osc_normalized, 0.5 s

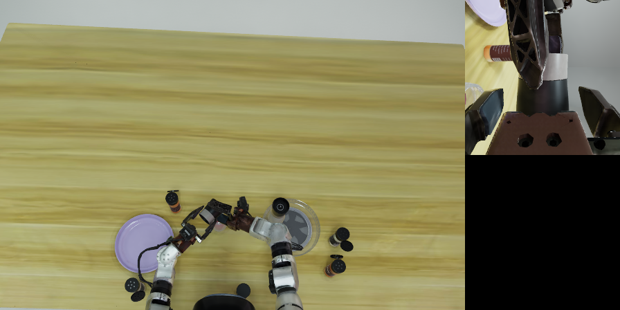R 352 51 156, 38 90 -20, 14 15 98, 79. L 334 67 157, 76 -65 8, 64 76 10, 49. Camera 21 -2 1218, 44 0 -90, 5 -100 2

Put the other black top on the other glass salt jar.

[0.000, 0.000, 0.000, 0.000, 0.000, 0.000, 0.42, 0.000, 0.000, 0.000, 0.000, 0.000, 0.000, 0.83]
